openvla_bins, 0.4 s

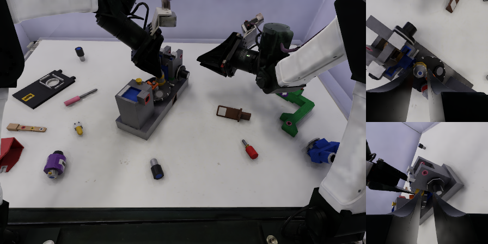R 62 -182 621, -79 -41 46, 38 28 88, 21. L -69 -150 611, 72 40 56, 18 67 -72, 24. Camera 483, 3 -65 -76

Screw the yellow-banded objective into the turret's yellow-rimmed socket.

131 130 120 133 136 112 83 131 128 126 126 130 131 110
